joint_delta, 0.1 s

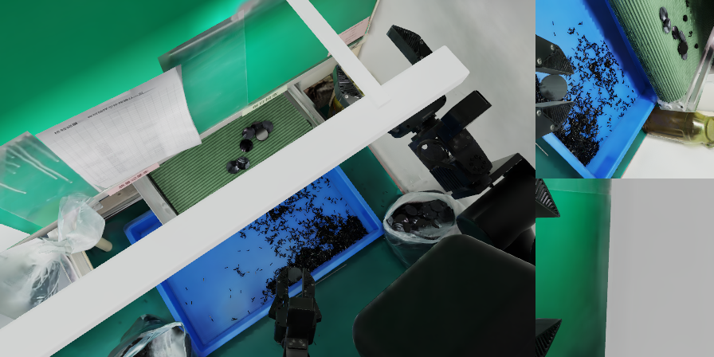R joints 24 -6 -3 -161 -5 32 0, 438 -223 609, 99 6 14, 5 -100 5, 103. L joints 28 38 -41 -126 9 22 15, 224 11 176, 63 -50 -60, -63 -77 -2, 32. Camera 172 120 1214, 25 -17 -95, -56 -83 0

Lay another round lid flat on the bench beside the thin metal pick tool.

L562478460593451386551493
